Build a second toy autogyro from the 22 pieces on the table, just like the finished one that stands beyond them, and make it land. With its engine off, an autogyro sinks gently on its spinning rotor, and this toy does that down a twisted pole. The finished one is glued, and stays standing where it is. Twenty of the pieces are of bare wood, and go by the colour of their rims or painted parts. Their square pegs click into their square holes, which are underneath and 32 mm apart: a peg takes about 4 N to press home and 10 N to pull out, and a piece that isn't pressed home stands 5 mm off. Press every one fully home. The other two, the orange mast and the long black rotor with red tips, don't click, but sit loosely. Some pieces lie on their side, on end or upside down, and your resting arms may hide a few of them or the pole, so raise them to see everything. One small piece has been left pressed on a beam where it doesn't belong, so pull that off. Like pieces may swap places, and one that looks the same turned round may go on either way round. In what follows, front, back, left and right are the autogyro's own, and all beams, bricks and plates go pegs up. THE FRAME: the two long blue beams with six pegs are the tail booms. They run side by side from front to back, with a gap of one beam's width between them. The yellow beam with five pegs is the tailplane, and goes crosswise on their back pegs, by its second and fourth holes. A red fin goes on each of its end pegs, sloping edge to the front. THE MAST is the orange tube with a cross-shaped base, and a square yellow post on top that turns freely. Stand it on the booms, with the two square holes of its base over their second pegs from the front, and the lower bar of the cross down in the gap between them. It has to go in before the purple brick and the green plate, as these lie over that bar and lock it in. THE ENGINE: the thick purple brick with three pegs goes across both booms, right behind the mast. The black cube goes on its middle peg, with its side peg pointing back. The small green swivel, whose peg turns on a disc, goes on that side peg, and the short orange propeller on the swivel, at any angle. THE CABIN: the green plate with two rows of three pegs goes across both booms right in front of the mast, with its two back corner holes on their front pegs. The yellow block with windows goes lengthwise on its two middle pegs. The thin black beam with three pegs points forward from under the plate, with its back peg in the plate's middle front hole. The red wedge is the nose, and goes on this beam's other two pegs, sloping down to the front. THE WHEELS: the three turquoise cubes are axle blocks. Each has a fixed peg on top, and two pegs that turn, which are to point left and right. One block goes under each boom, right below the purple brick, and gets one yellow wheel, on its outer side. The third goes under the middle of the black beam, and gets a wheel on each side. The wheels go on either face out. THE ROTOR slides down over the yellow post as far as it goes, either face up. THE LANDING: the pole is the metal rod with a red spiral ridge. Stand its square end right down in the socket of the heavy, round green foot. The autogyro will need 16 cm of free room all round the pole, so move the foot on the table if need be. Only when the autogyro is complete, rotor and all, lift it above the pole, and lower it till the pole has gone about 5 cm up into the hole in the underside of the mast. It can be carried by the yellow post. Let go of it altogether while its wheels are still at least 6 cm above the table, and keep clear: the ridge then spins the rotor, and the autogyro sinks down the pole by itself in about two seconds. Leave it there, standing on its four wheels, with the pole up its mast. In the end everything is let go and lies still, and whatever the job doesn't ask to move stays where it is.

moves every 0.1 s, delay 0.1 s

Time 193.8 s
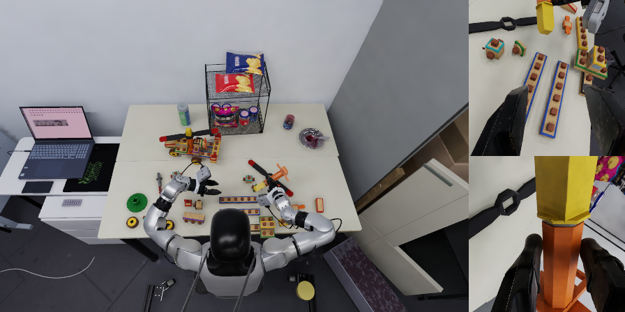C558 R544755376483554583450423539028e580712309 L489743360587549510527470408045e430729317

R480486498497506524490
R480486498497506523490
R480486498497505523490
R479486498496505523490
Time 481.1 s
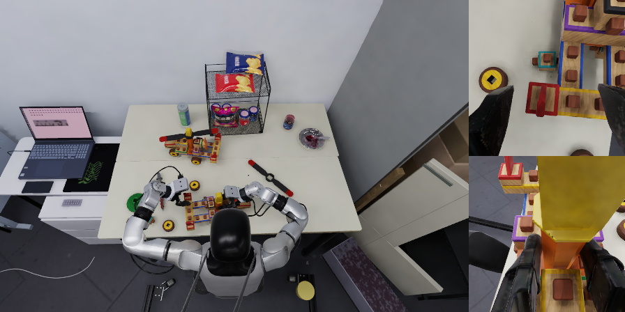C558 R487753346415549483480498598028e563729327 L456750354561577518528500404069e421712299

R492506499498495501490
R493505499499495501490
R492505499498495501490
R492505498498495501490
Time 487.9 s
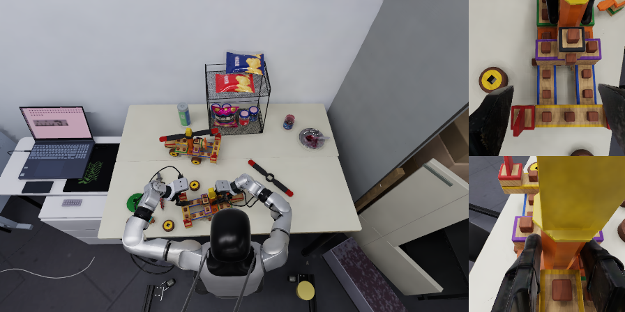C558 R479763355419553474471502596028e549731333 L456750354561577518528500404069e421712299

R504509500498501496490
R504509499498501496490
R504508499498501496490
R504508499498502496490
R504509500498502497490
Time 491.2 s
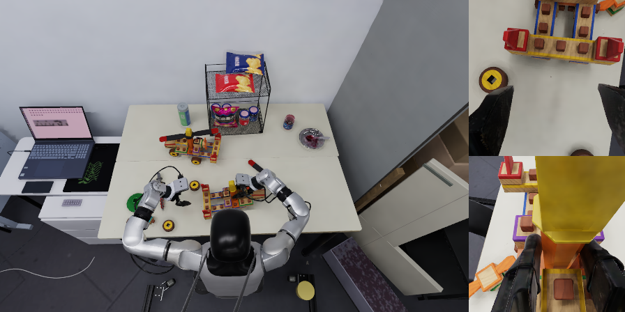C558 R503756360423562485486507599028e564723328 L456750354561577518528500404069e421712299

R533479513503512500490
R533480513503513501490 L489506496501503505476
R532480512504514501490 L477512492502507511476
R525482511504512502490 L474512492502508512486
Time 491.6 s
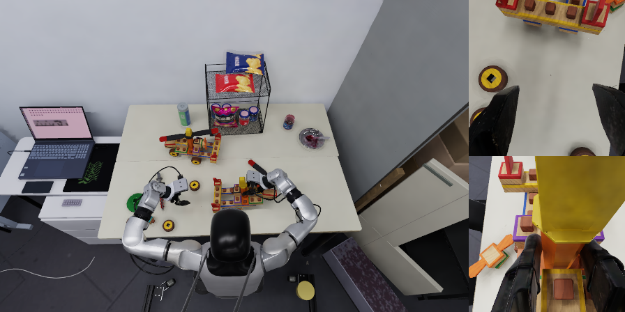C558 R516754363425566497502508600028e570719324 L454751353559579517526501404054e421712299

R525481512506514502490 L471513492502509513500
R528480513507517502490 L467515491502511515500
R521482511507513502490 L474512493502508512500
R519482512507513503490 L474512493502509512500
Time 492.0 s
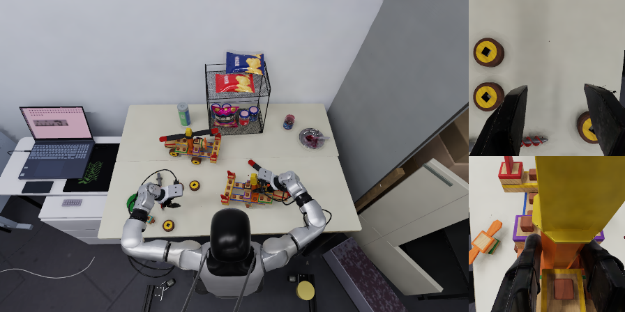C558 R528752366428568513523506597028e576716317 L444756350548587513515507401046e421711297

R522480513508514503490 L471514491502511514500
R532479516509520502490 L464517489502513517500
R534478517510521502490 L462517488502515517500
R530477515510520503490 L461517487501515517500
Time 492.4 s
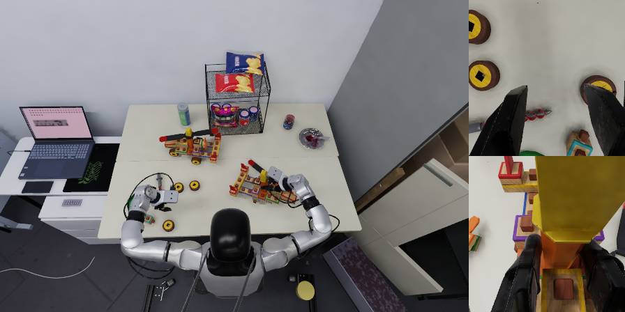C558 R539751369434569530543502590028e579714312 L435761347535593510500510401046e420711296

R530476516510521504490 L460517487500515517500
R529475517511520504490 L460518487499514517500
R528475516511519505490 L460519487499513516500
R519476514510514504490 L469515489498509512500
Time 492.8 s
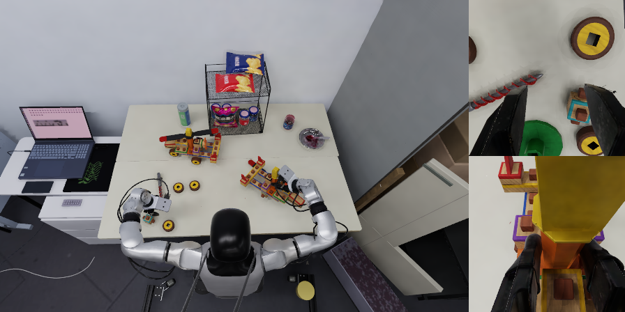C558 R550749372443567548565500576028e581711306 L422766344517598506480510403046e420712296

R518475514511513504490 L469515488497508511500
R519474514511513504490 L466516487496507512500
R522475513511514504490 L465516487496507513500
R523472515512515505490 L477510490497504509500
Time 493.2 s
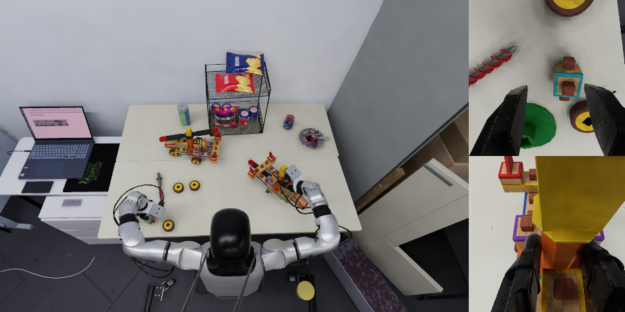C558 R557748374451564559577499564028e582709302 L411772340504600503469504405046e420715297

R522471515512515505490 L489504494498502504500
R522471515512514504490 L496501497
R514473512511508503490 L497501497
R511473512510507503490 L498501498
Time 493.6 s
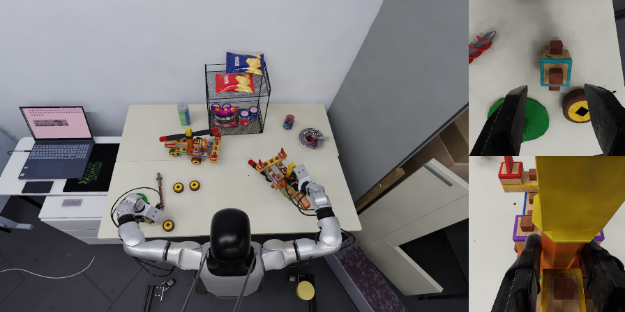C558 R564745376460560569586500550028e583708300 L407774339499600501466501406046e420716298

R511473511510507503490 L498500498
R513473511510507502490 L499500498
R513474510510507502490
R511474510510506502490
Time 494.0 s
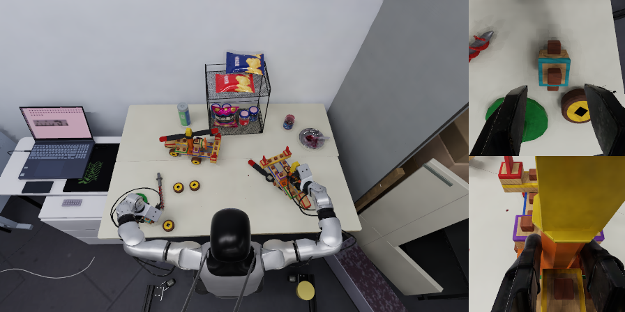C558 R567744377463558573590502544028e583707299 L407774338499600501466500406046e420716298

R511473510510506502490
R511473510510505502490
R511474510510505501490
R508475509510503500490
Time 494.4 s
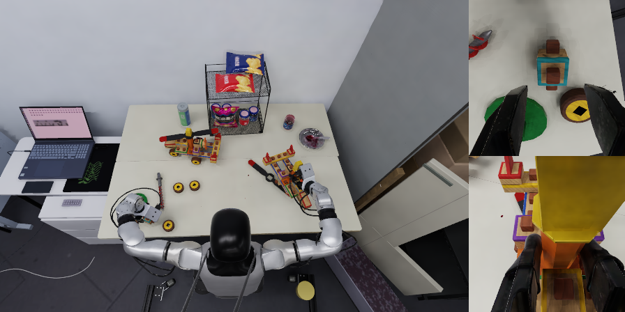C558 R569743378466556576592503539028e583707299 L407774338498600500466500406046e420716298

R506476509509502500490
R504477508509501500490
R504477508509501500490
R502477508509501500490
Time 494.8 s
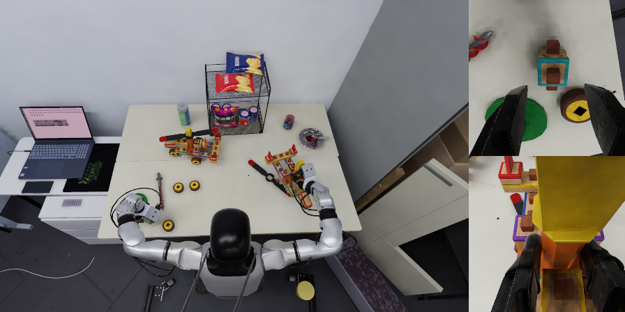C558 R571742378467555577593503537028e583707299 L407774338498600500466500406046e420716298

R502477508509501500490
R502481506507501499490
R502489504504500499490
R501494502
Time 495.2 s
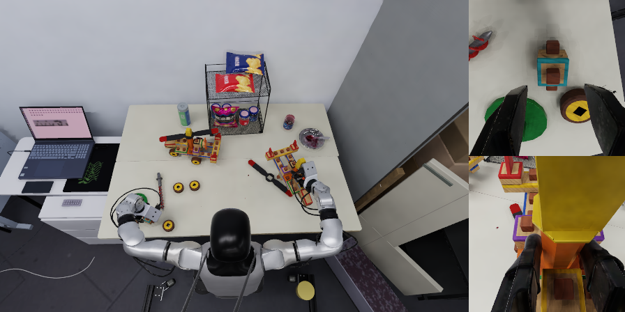C558 R571738380468551580593501537028e583706298 L407774338498600500466500406046e420716298

R501497501
hold
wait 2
L499506501
L499513501
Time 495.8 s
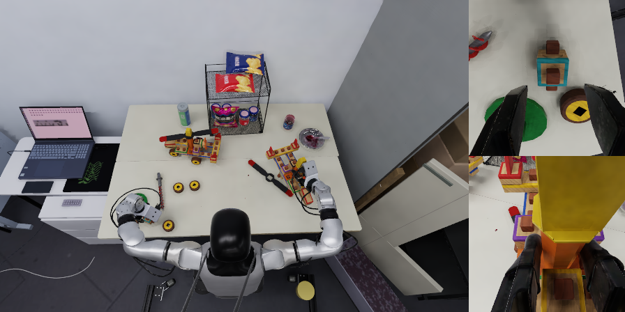C558 R571737380468550581593500537028e583706298 L407774338499600500466500406046e420716298

L498519501500501501500
L498523500
L498521500
L497519499
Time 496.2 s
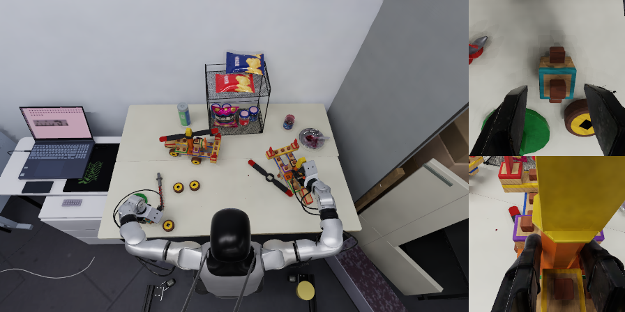C558 R571737380468550581593500537028e583706298 L407780339499600501465501406046e421719299

L497514499
L498510498
L499506498
L499504499
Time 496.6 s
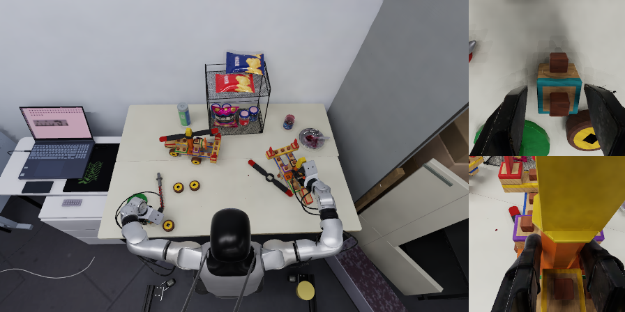C558 R571737380468550581593500537028e583706298 L407784339498600501465500406046e421722300

L499503500
L499503500
L500501500500501500460
L500501501500501500460
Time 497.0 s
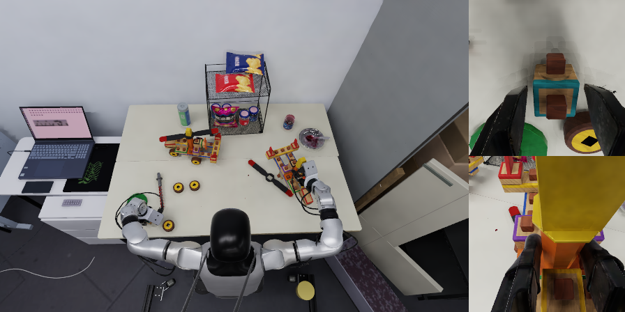C558 R571737380468550581593500537028e583706298 L406785338498600500466500406039e421722301

L500501501500501500468
L500501500500500500470
L500501500500500500470
L501500500500500500470
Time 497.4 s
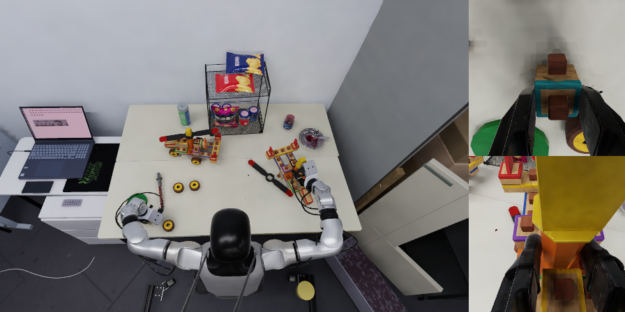C558 R571737380468550581593500537028e583706298 L406785339498600501465500406031e421722301

L500490499
L501480499
L515478502500505499490
L530481506501511499490
L538484508501514499490
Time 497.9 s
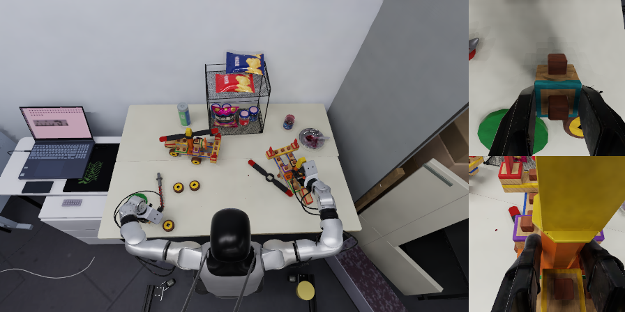C558 R571737380468550581593500537028e583706298 L408780339497600500462499408031e421719299

L540487507500515499490
L541489507500516499490
L538489508501514499490
L538490508501515500490
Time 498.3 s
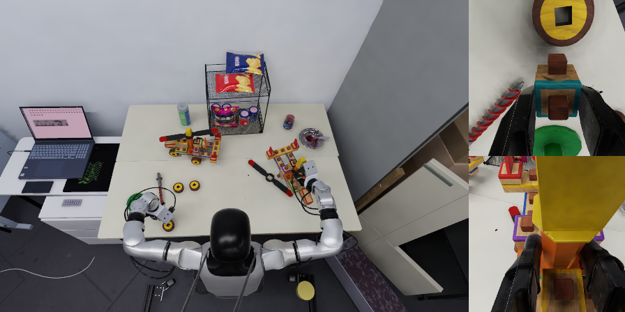C558 R571737380468550581593500537028e583706298 L422776341498600500445499416031e420716298

L539491508501515500490
L537493508502515500490
L537494507502515500490
L539495508501516500490
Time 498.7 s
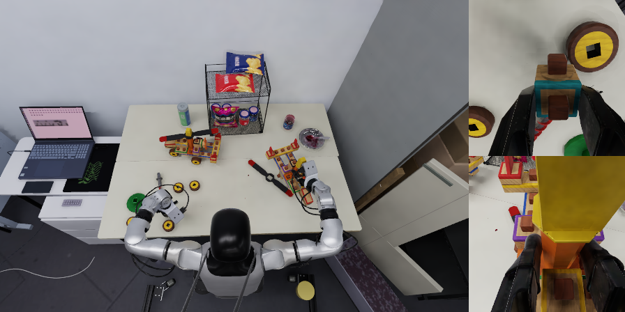C558 R571737380468550581593500537028e583706298 L435774343499600500431500427031e421718301

L537495508501515500490
L535496507501515501490
L536498505501515501490
L535499506501515500490
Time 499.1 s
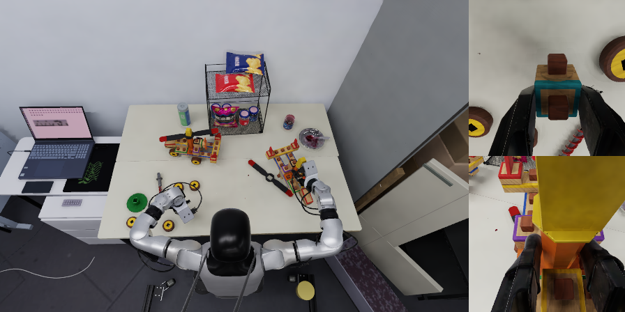C558 R571737380468550581593500537028e583706298 L448773345500600501419500442031e423721307

L535499506501515501490e512501523
L537500506501516501490e515499526
L535502504500515501490
L536507502499515500490
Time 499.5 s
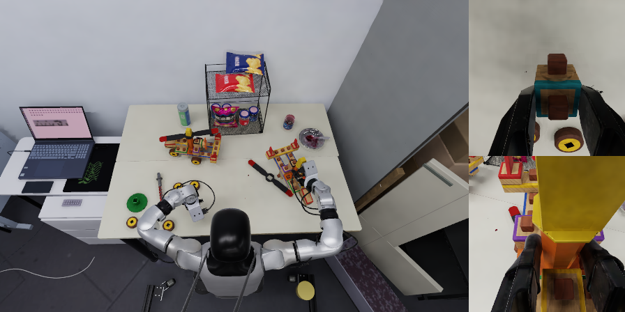C558 R571737380468550581593500537028e583706298 L461773348500600502409501458031e428723315

L537504505500515501490
L534503507501514501490e522498524
L533504508501514501490e524495523
L532507506501513501490
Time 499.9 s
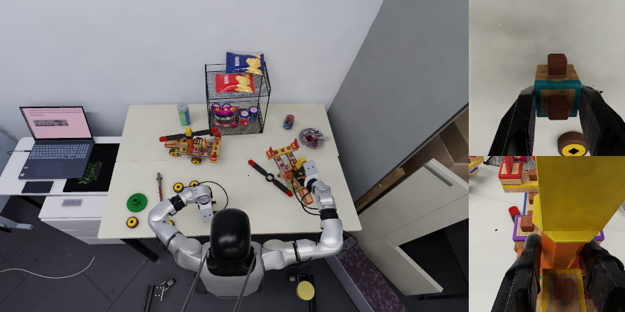C558 R571737380468550581593500537028e583706298 L474775349500600502403500476031e435726323

L533509504500513500490
L521504505501509500490
L515506506502507500490e514492510
L512508505502505500490e512491509
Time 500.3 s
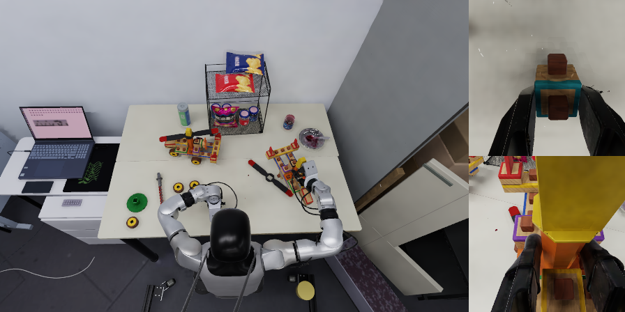C558 R571737380468550581593500537028e583706298 L483778350500600501401500488031e443727329

L512510504501505500490
L510510502500504500490
L509506504501503500490
L508504503501503499490
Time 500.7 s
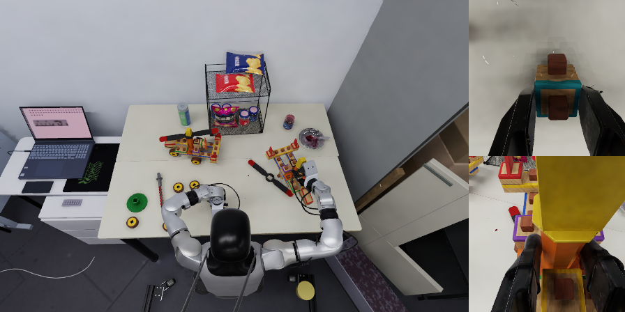C558 R571737380468550581593500537028e583706298 L486782351499600501400499493031e446726331

L508503503501503499490
L508504502501503499490e507496504
L508504502501503500490e508495504
L507502502
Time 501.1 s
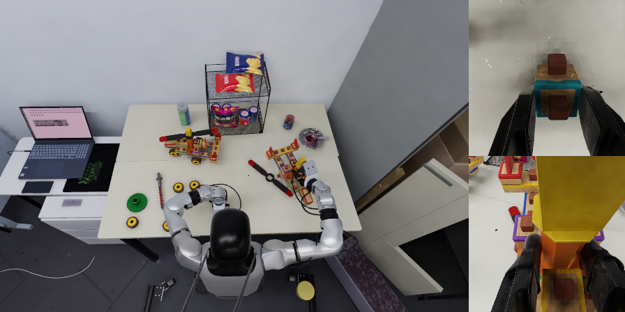C558 R571737380468550581593500537028e583706298 L488785351499600501400499496031e448726332

L506500501
L506500500
L506500500
L506500500
L506500500
L506500500
L506500500
L506500500
L506500500
L506500500
L506500500
L506500500
L506500500
L506500500500500498515
L506500500500500498515
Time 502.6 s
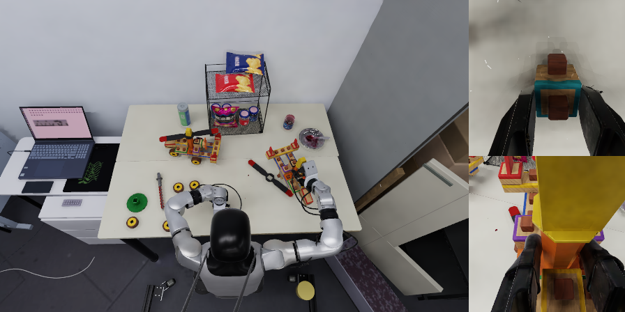C558 R571737380468550581593500537028e583706298 L488785352498600502400498498031e449725333

L505500500500501498513
L504498500
L503498501
L502498501
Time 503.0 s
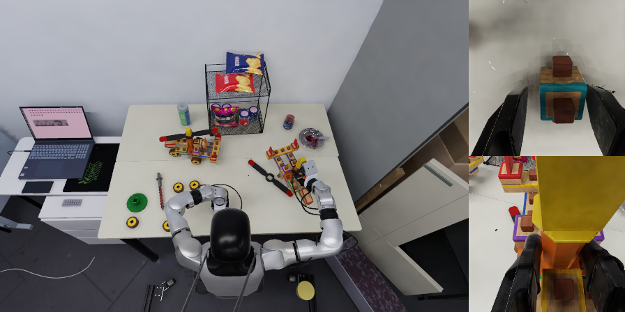C558 R571737380468550581593500537028e583706298 L489785351499600501400499497045e450725333

L502498501
L502488501
L501479501
L496474495498495496500
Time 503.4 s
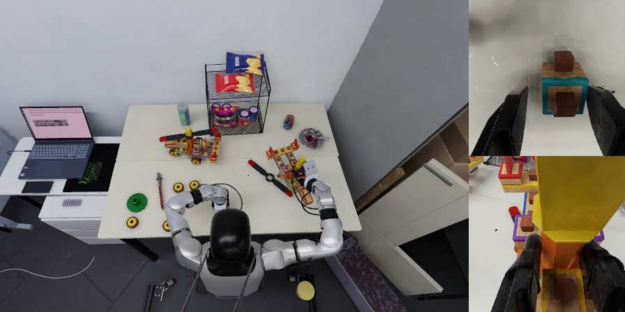C558 R571737380468550581593500537028e583706298 L489783352499600502400500498045e449724332

L491475489496491493500
L488481484495487490525
L488488481494486488525
L487493480493485487514
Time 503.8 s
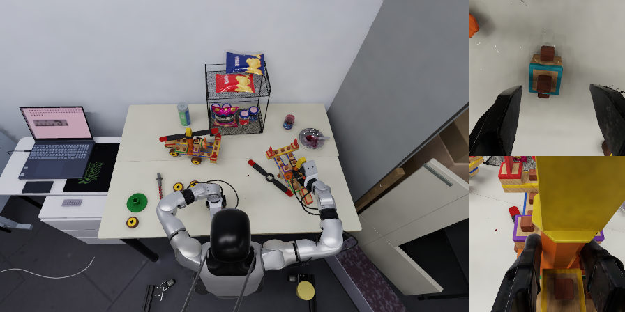C558 R571737380468550581593500537028e583706298 L485776350507600500401506486061e441720329

L487495480493485486500e472493476
R485500498500495500490 L490496482494486488500
R470500495500491500490 L491497483494488490500
R458499493500487500490 L492499483493490491500
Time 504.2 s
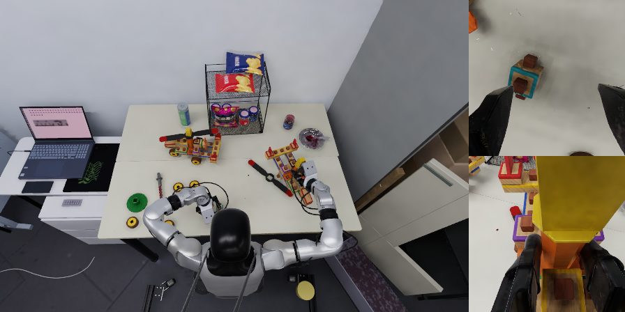C558 R569737380466550580592500539028e583706298 L479773344521598497408519466069e432718321

R470499495500491500490 L495499489495493493500
R471499495500491500490 L496499489496493493500
R467502494499490500490 L493499488496492492500
R457503492499486500490 L489499486495490492500
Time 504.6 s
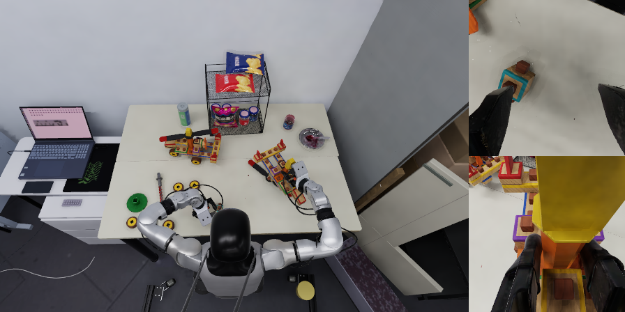C558 R558736378457550575587499550028e582706299 L476773341529595495414524456069e428717316

R469503494499490500490 L495499490496494494500
R471503494499490499490 L496498489496493493500
R467504494499490499490 L493498488495491492500
R457504492499486499490 L490498486494489491500
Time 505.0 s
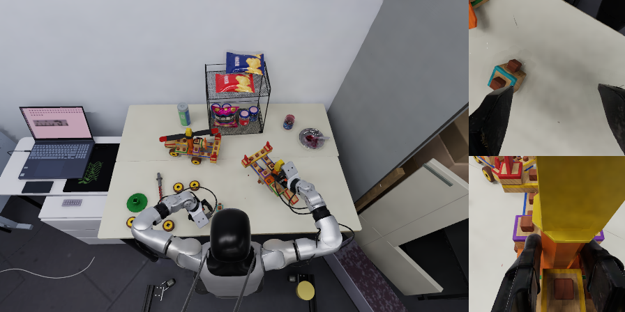C558 R547736376448550569580499561028e582707301 L473772338537593496421529446069e424715310

R469504494499490500490 L496498489496494493500
R472505494499491499490 L495498489496493493500
R468505494499490499490 L492498487495492493500
R457505492500486499490 L489497485494489492500
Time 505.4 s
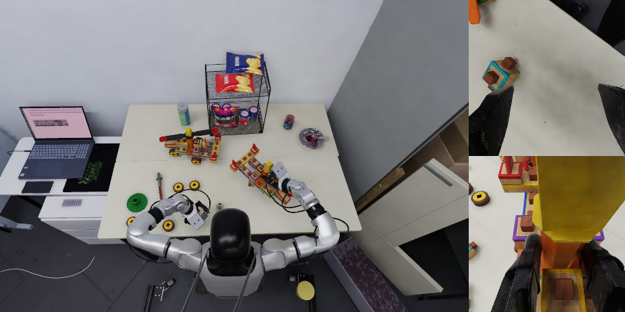C558 R535737374440550562571499570028e582710305 L470771336544590497429533438069e422713304

R470505493499489499490 L494498488495493493500
R473508493499491498490 L494498489495492493500
R469509493499490498490 L492497488494491492500
R457508491499486499490 L487495486493488492500
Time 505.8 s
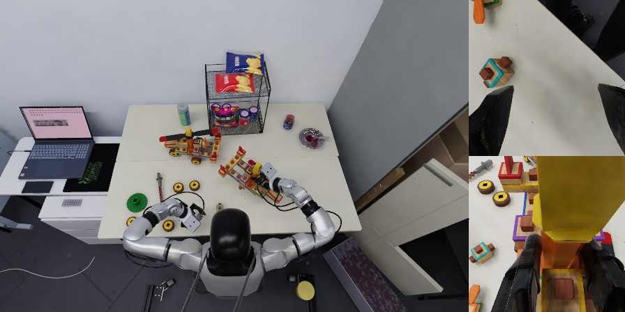C558 R524737372432550554562499579028e580712310 L467770332552586498438536431069e421711299

R470507492499490499490 L492497490495492494500
R473508493499491498490 L492495490495491493500
R469510493499490498490 L491493488495490492500
R457509491499486499490 L487490486494488491500
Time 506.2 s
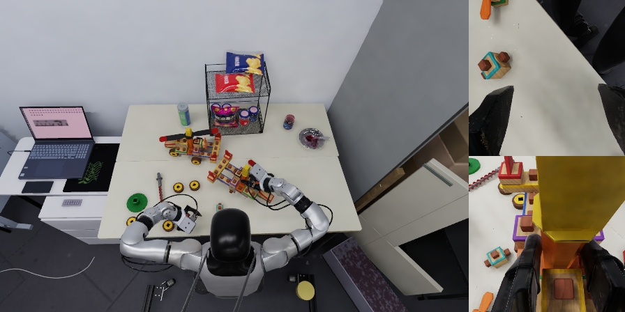C558 R513739370426551545551499586028e576715317 L464768330558581500448537423069e421708295

R471507493499490499490 L493493490495492494500
R474509495499491498490 L497497494496495496500
R469511494499489498490 L499501496497497498500
R458511491500486499490 L498502496497498499500
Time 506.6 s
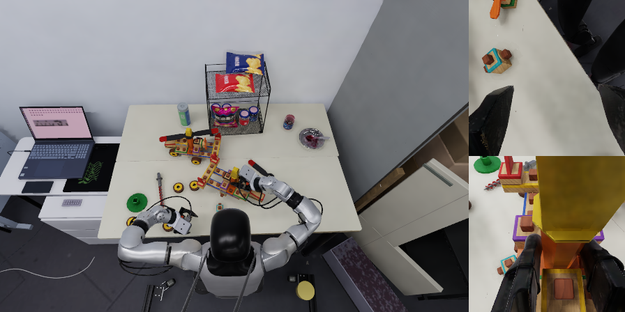C558 R502740368422551535540499592028e571717323 L462765328563578502456538419069e421706292

R471508492500490499490 L497502496497498500500
R472509494500491499490 L498502496497498500500
R467510494501489499490 L499502497
R457511490500485499490 L499501498
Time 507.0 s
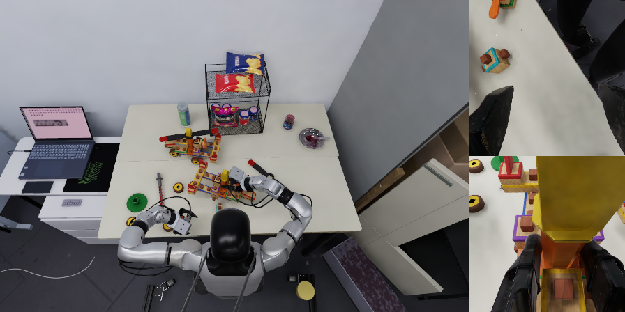C558 R491744366418552525529500596028e564719329 L461765327563578502457537418069e421706291

R471508491500489499490
R473510494501491499490
R469514493501490499490
R461514490501487500490
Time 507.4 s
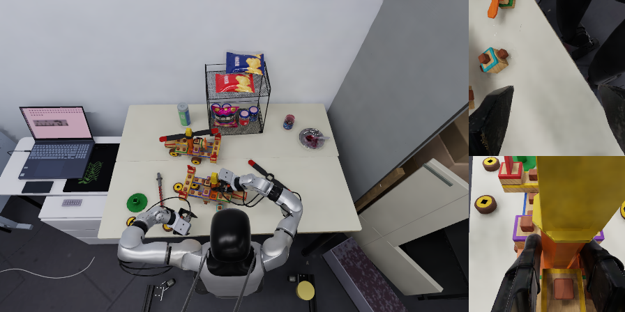C558 R481747364416553515517500598028e556721333 L461766327563578502458536417069e421706291

R471509491501489500490
R478510495501492499490
R481511494501493499490
R480511491501492500490
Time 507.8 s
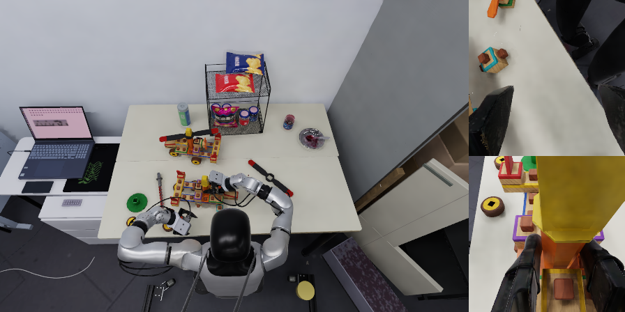C558 R472751363415553506508501600028e548723336 L461766327563578502458536417069e421706291

R482509491501493500490
R485507493501494499490
R487506492501495499490
R487505492501495500490
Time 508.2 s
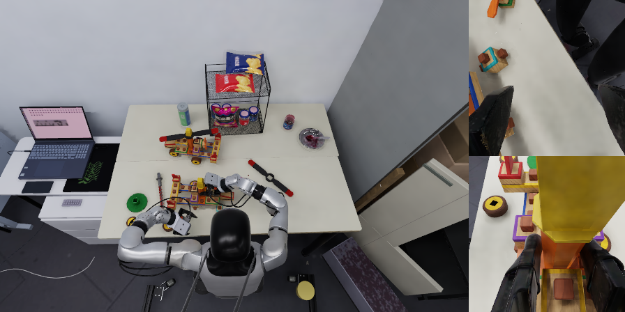C558 R467755362415553502503501600028e543725336 L461766327563578502458536417069e421705291

R487504492501494500490
R487505491500494500490
R488505491500495500490
R490502492501496500490
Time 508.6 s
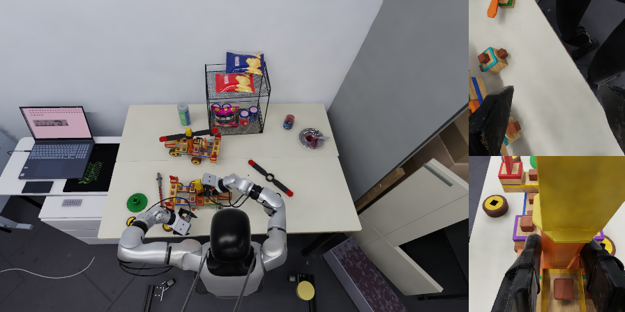C558 R465756362415553500500501600028e541725336 L461766327563578502458536417069e421705291

R492501492501496500490
R494501491500496499490
R493500491500496500490
R493499490500496500490
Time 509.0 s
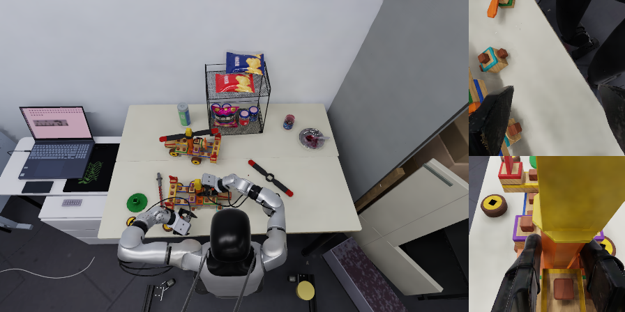C558 R465757362415553500500500600028e540726336 L461766327563578502458536417069e421705291

R493499491501496500490
R494499492500497500490
R496500495
R499500498
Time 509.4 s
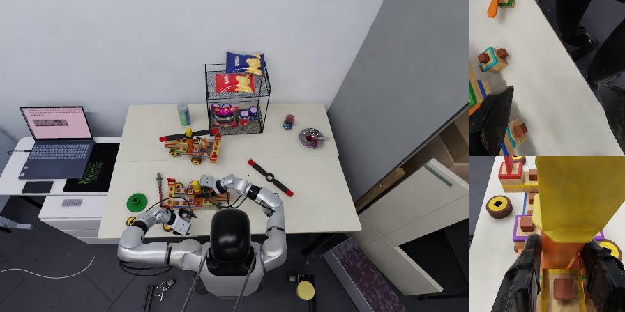C558 R463757360415553497497500600028e539726336 L461766327563578502458536417069e421705291

hold
hold
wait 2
R501502492
R501504486
